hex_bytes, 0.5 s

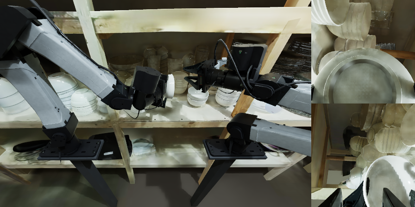R 126 189 441, -71 15 69, 24 97 3, 39. L 43 257 450, 50 21 84, 5 -97 22, 86. Camera 427, 0 61 79, 100 -1 0

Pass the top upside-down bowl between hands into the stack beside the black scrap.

7FF7F68028008008009878007F67FE7FC7EF7FE62C
